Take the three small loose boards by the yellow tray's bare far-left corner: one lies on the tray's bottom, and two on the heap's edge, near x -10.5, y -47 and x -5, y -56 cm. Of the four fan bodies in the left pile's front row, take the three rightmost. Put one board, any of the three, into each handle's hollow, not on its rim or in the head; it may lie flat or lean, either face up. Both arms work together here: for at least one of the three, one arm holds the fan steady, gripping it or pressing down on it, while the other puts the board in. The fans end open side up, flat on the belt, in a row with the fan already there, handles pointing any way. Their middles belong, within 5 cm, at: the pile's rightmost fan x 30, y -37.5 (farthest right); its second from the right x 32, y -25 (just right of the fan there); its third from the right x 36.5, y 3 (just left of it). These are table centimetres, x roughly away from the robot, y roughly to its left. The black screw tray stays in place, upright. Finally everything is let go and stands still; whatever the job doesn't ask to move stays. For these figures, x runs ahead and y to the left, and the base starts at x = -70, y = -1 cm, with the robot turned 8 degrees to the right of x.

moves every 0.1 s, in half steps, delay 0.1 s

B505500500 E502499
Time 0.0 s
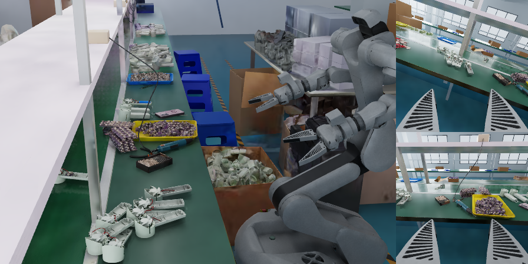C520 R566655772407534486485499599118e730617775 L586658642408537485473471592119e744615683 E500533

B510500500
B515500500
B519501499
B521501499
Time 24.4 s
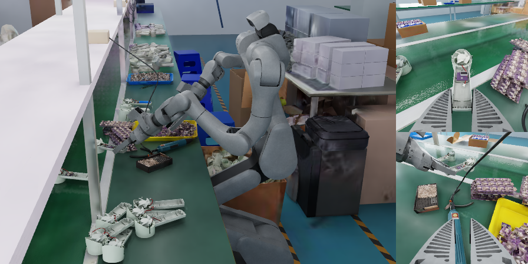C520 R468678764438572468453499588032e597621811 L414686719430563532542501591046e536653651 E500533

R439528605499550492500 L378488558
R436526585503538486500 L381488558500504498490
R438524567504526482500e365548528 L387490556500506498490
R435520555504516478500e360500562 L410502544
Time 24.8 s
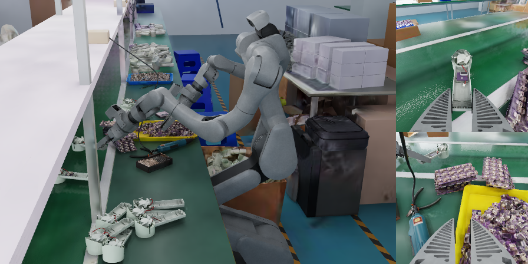C520 R459686783438577488483502599032e585636806 L391688729432565534545500589046e516642657 E500533

R441526555506512474500 L435518536
R454516542508508481500 L464534525e458460496
R465504531505506488500e443442555 L479536516e469470489
R483500515e480444544 L485530493
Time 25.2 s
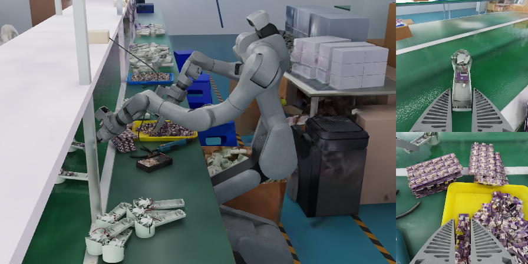C520 R450690791449586495492501600032e563633816 L380693736433565535546499589046e505633659 E500533

R497504508 L492520495
R506504501 L500508502
Re503488508 L502502504
Re503488506 L502502504
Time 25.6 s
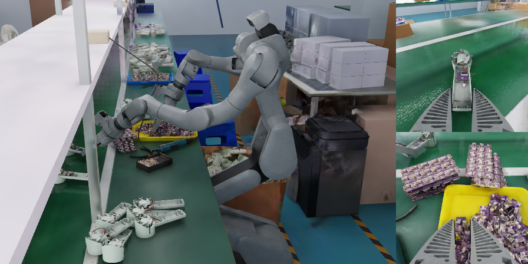C520 R448691792450587496492500600032e560627821 L378696735432565535546500589046e504631657 E500533

L502502504
L504500504
L504500504
L504500504
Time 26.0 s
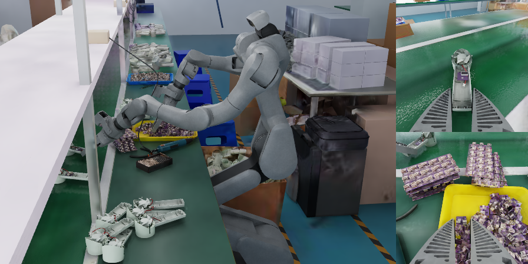C520 R448691792451587496492501600032e561626822 L378696735432565535546500589046e504631657 E500533

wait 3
L500500500500502498514
L500500500500502498509
L498500498500500500509
hold
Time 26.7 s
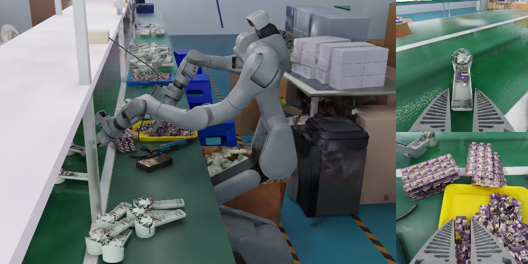C520 R448691792451587496492501600032e561626822 L379696735433566535547499589052e503631657 E500533

hold
L498498498
hold
hold
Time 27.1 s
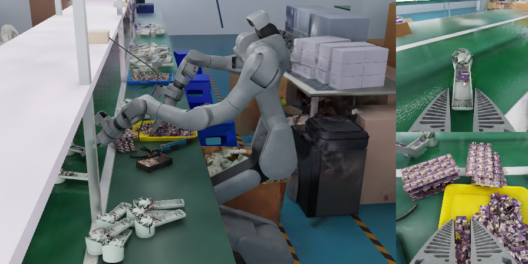C520 R448691792451587496492501600032e561626822 L379697735433565535546500589053e503631657 E500533

hold
L506484497
L515468493
L534450475
L548440460500498500500
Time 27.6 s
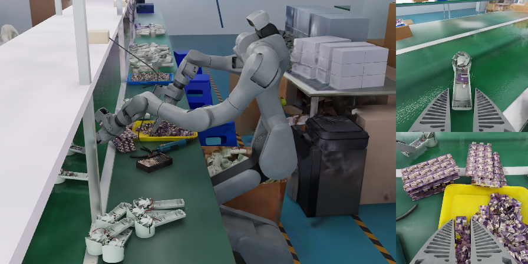C520 R448691792451587496492501600032e561626822 L381691734433565536547500588053e506634656 E500533

L569458428500494502500
L583482405502490504500e584570437
L592502390502490504500e599570428
L591504382500490504500
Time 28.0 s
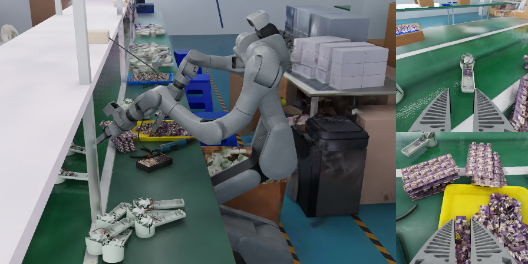C520 R448691792451587496492501600032e561626822 L393682720430562534543499590053e518644647 E500533

L594504386500490504500
L596504388500490504500
L598504392502490504500
L598504392502492504500
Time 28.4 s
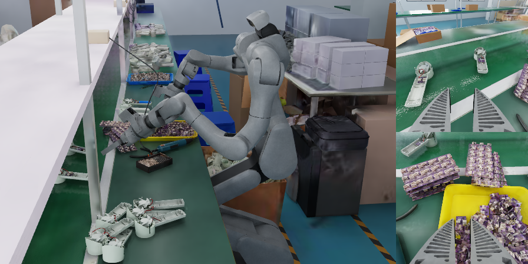C520 R448691792451587496492501600032e561626822 L410680697424559529536501593053e540653635 E500533

L598504394502492504500
L596500396500492504500
L597500400502492504500
L597500400502492504500
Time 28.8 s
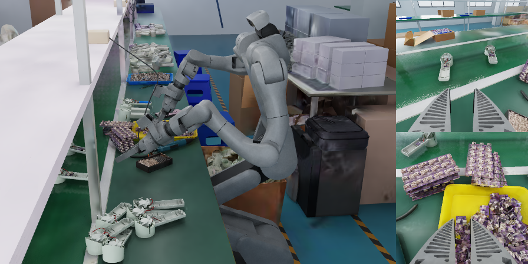C520 R448691792451587496492501600032e561626822 L427678675420555524530501596053e566654624 E500533

L601506401502490502500e654448459
L601508403502488500500e653436473
L603514401500484498500
L605518407501484494500
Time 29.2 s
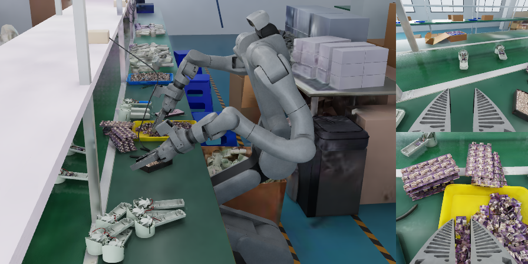C520 R448691792451587496492501600032e561626822 L445676653416551518521501598053e595644618 E500533

L604526409503478490500
L605528407503472488500
L604534409501468484500
L604540409502464482500
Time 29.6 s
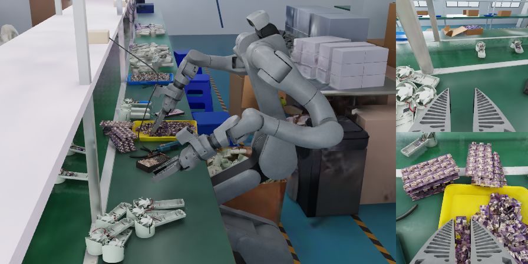C520 R448691792451587496492501600032e561626822 L464680633417556504505500600053e617632624 E500533

L589536424502466482500
L576532434501472484500
L550520456501482490500
L535514471501488494500
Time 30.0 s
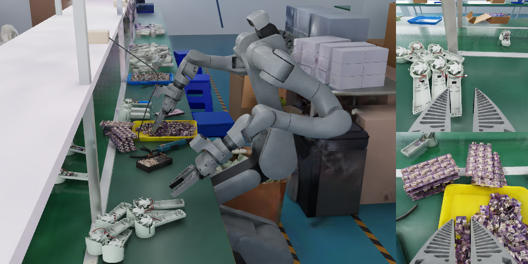C520 R448691792451587496492501600032e561626822 L480686618424564488484500599053e627626635 E500533

L517508485500494496500
L508504495
hold
hold
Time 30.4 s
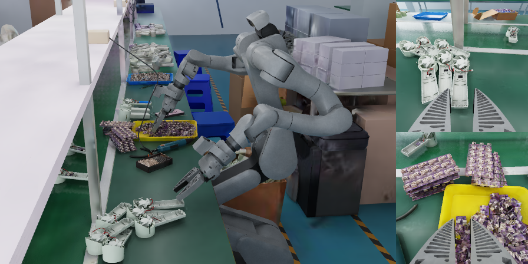C520 R448691792451587496492501600032e561626822 L483687616426566485481500598053e628625637 E500533

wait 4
R494514497500500500508 L495512493
R488526495500498500508 L491524489
R484532497502498500505e497484512 L487532491500502500500
R482530498e497478514 L484534495
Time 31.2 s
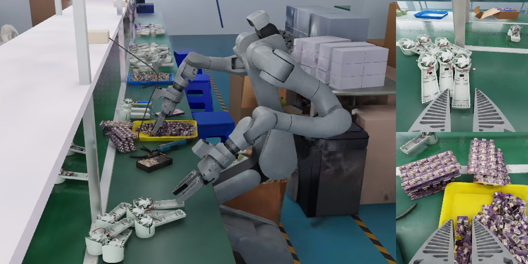C520 R447694791451587495492501600039e560626822 L482690615427566485480500598053e627626636 E500533

R492532503 L486528497
R494526503 L488522497
R496514504 L494512497
R496504504 L498504498
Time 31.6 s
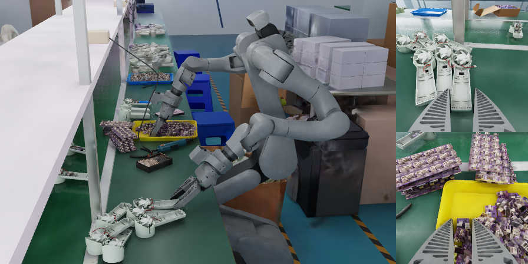C520 R445699791451587495491501600039e559624823 L480695614427566486481500598053e625628635 E500533

hold
hold
hold
hold
hold
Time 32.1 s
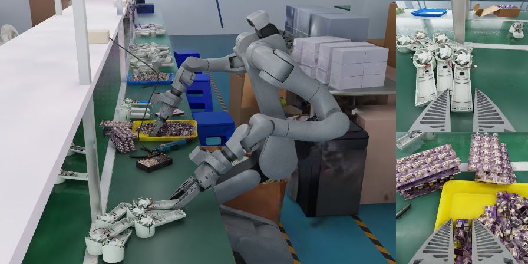C520 R445699791451587495491501600039e559624823 L480696614426566486481500598053e625628634 E500533

hold
hold
R500500500500500500461 L500502500500500500460
R500500500500500500461 L500500500500500500460
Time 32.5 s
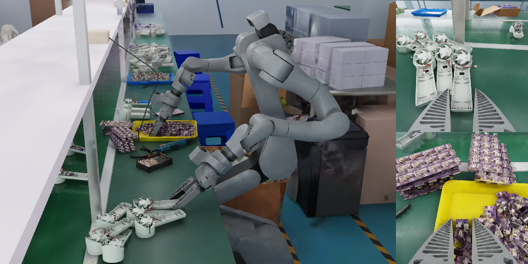C520 R445699791451587495491500600032e559624823 L480696614426566486481500598049e625628634 E500533

R500500500500500500475 L500500500500500500460
R500500500500500500475 L500500500500500500460
R500500500500500500475 L500500500500500500460
hold
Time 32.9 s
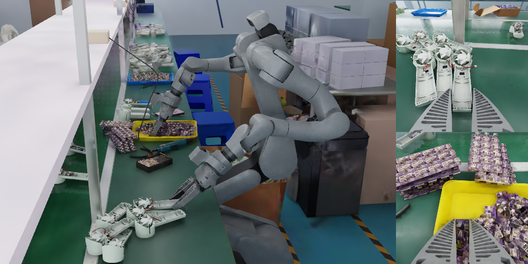C520 R445699791451587495491500600026e559624823 L480696614426566486481500598045e625628634 E500533

hold
R500482500 L500490504
R500464500 L499478506
R507430493499498506490 L497460510
R518410483499496508490 L495448514
R547440468497490516490e581502489 L495448534500506502490
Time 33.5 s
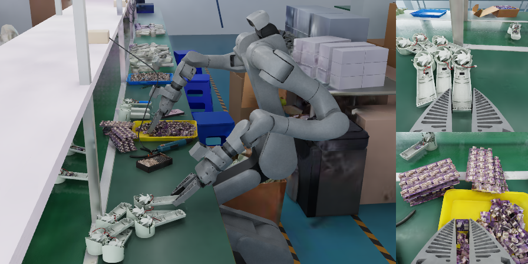C520 R444689792448585496492500600026e562623823 L480691616427567486481500598045e625629635 E500533

R564472457496486524490e638522460 L496452550500510502490e501494488
R583500445494484522490 L497472572500514502490
R578498441494482520490 L496488582500516502490
R577492425495470514490 L498494582500518500490
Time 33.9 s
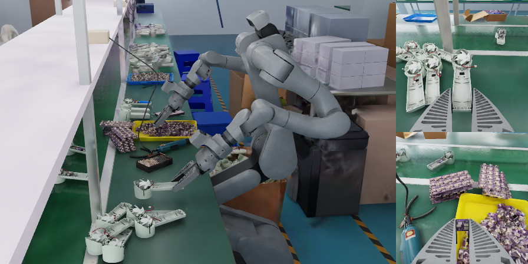C520 R453681783435575487480499598026e581625817 L480684627425566491488500599045e625628633 E500533

R583488407495460508490 L498494582500518500490
R580488395498450500490 L498496582498518502490e494488459
R575488388503446494490 L498496582498518502490e490492457
R558486377507444493490 L498494582500518502490
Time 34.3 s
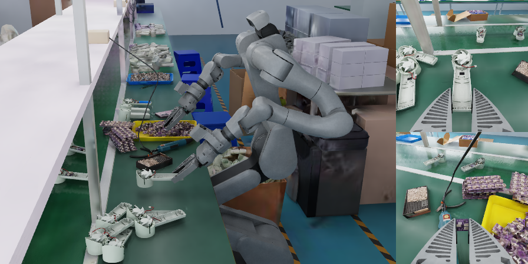C520 R468678764439571467453500588026e596616815 L480684645425566501501499600045e624626627 E500533

R544482367509444493490 L497494582500518502490
R526480366511448493490 L495492582498518502490
R510478370512452495490 L495492582498518502490
R497482397512464497490 L493490580500518504490
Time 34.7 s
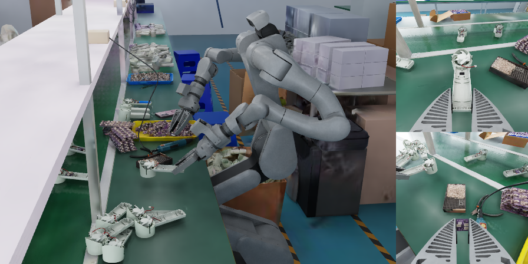C520 R476676738458577451425501566026e576611826 L480684663426566511514499599045e619629621 E500533

R489484427512474499490 L493492580500518504490
R489488445510480501490 L495494580498518502490
R488490453508484501490 L493494578498518502490
R494494459506486499490 L490492563498516504490e441536487
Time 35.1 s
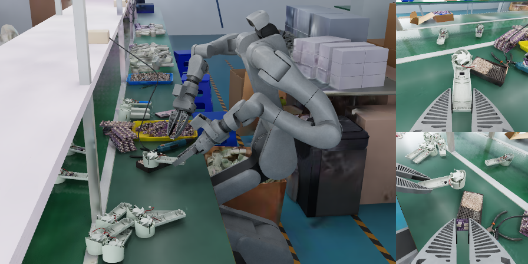C520 R475673723468580450415499552026e548603831 L481683680427565521527499596045e610635618 E500533

R495494463506488499490 L489494551498512504490e449530489
R478476460506488505490e400538479 L493498535500508502490
R470464451505484507490e383580457 L494496522500504500490
R468458429508478505490e350604424 L497498512
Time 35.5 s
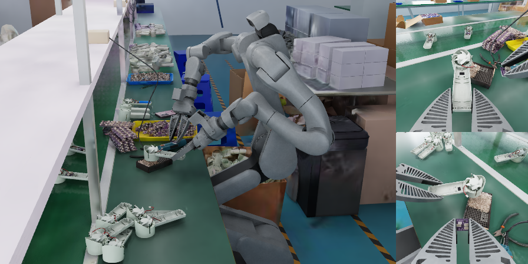C520 R478677719474583451413501549026e538601830 L480682689428564526534500594045e603640617 E500533

R473454405508470505490e321600397 L496496504e489502491
R477452399508466505490e319570397 L498496502e493496485
R479450404509464507490e330534402 L496496498
R480454430507472511490e374506428 L496498500
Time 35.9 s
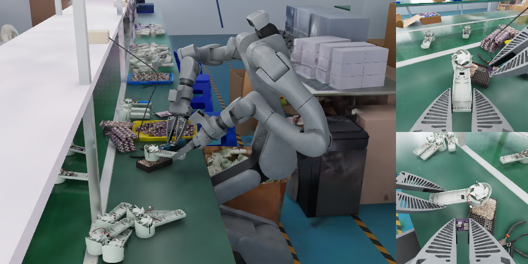C520 R476676711480585451410504544026e522615822 L480682691429565526535500594045e600642617 E500533

R478460460505482512490e425492459 L496498500
R485476487501494506490 L496498500
R498494500
R504500502
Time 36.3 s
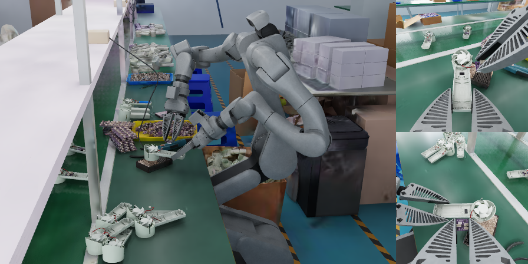C520 R472671704480585451406498535026e508616814 L479682691428565526534500594045e600642617 E500533

R506502503
R506502503
R504502500
hold
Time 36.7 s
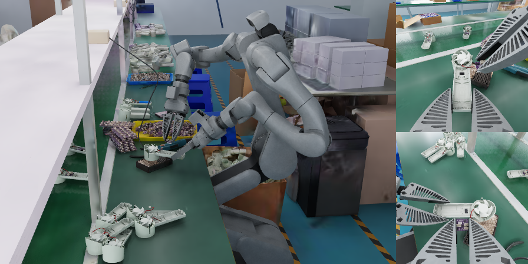C520 R473671704480585451406498535026e508616814 L479682691428565526534500594045e600642617 E500533

hold
hold
R495500488
R488502473
R476500452
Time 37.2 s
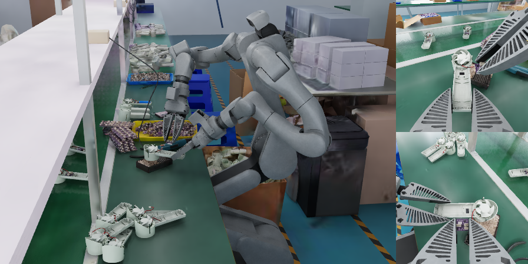C520 R473672703481586452406499535026e507616812 L479682691428565526534500594045e600642617 E500533

R471500439498498500490e446492457
R478502454e462482476
R470498475497500506490
R485508489
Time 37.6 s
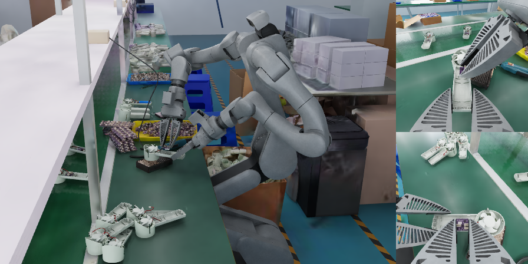C520 R470674695483586451406500533026e500617806 L479682691428565526534500594045e600642617 E500533

R493512493
R496518498e501480514
R498522500e502476518
R484506499
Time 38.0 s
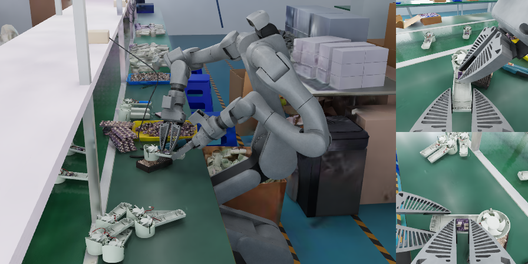C520 R470678694484586452406501533026e500616807 L479682691428565526534500594045e600642617 E500533

R488506497
R496504498
Re497490506
Re498488504
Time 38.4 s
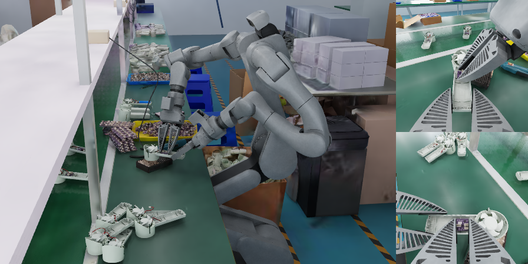C520 R469680694483586451406500533026e501615808 L479682691428565526534500594045e600642617 E500533

R488492497
R492494497
R494496497
R496496498
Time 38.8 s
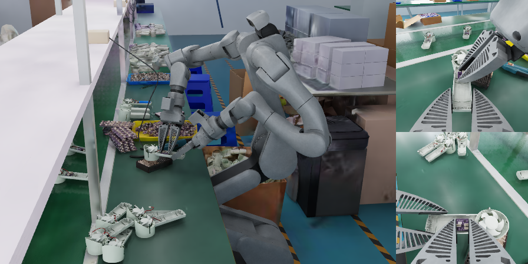C520 R469680694483586451406500533026e501614808 L479682691428565526534500594045e600642617 E500533

R496498498
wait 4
R500500500500500500514
R500500500500500500509
R500500500500500500508
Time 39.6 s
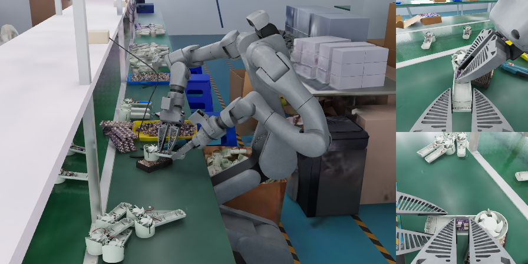C520 R469679694482585451406499534029e500614809 L479682691428565526534500594045e600642617 E500533

hold
hold
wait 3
R500484500
R500468500
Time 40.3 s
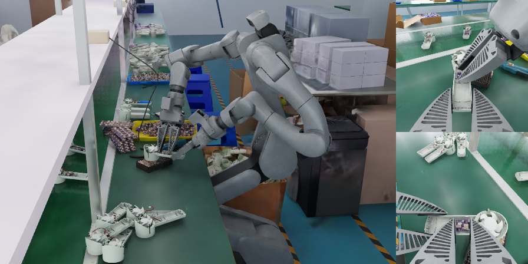C520 R469679694482585451406499534032e500613809 L479682691428565526534500594045e600642617 E500533

R503452516
R503444532498498502500 Le495494486
R509470559496498502500e559448574 Le494494483
R513500580494498501500e600446592
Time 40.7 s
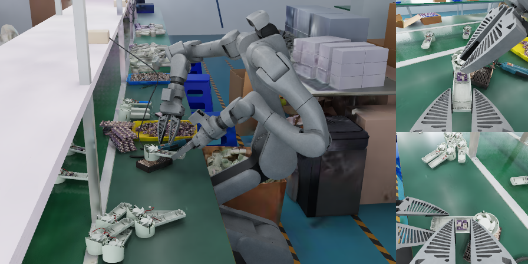C520 R469671695482585450406500533032e500609811 L479682691429565527534499594045e599642616 E500533

R511510581494500501500 L484500503500502502490
R515518576496500500500 L467500505
R513514559 L429500507502498504490
R510510547498500500500 L398500517503498506490e409548524
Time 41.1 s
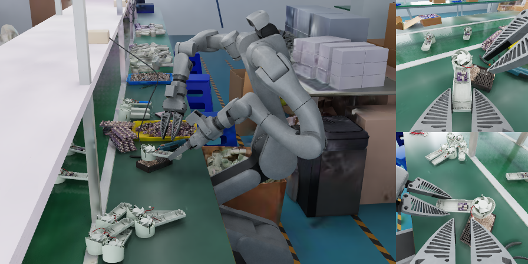C520 R470670710482581445405499531032e521598827 L474683691428564526535500594045e594644617 E500533

R520520540 L378498519503498506490e385548526
R535536551497498492500e602576503 L368496516501498506490
R544540564495498491500e627606496 L366494518
R545540578493500491500e647614492 L368494520
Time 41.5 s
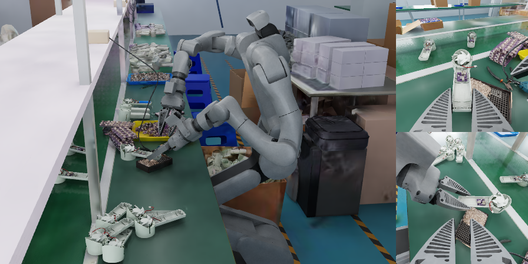C520 R468668713479580444404495529032e527599829 L455684694426562526533500594045e576653622 E500533

R544542609493504489500e677606492 L370492520500498502490
R540546636493506489500e695584494 L370492520500498500490
R538554674493506487500e714558492 L370494518500498498490
R540560697493504489500e708532489 L368492518498498498490
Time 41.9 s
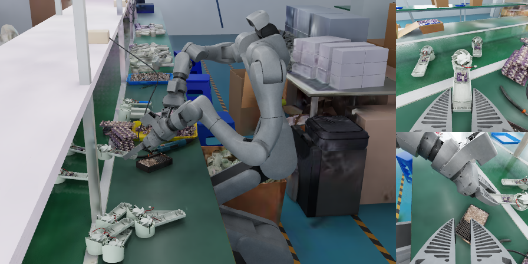C520 R470668720480576438403495524032e544614827 L427685698426562525532500595045e549655630 E500533

R535566706493498489500e666508489 L370492518498498498490e371460510
R529564689493494489500e601492495 L368490516500496498490e373448506
R494544648493494493500 L367490508498496498490
R460524625494492499500 L372492512
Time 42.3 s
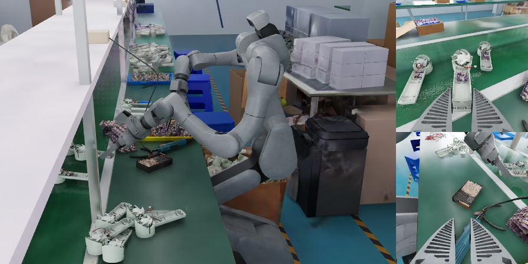C520 R473677754486573433402500521032e568616826 L402686702428565524531500595045e526648634 E500533

R443524621502490500500e432464522 L399506511500498498490
R435522619510490501500e414448525 L423522505
R451530602528490496500 L454534502
R460532589543492496500 L472538498
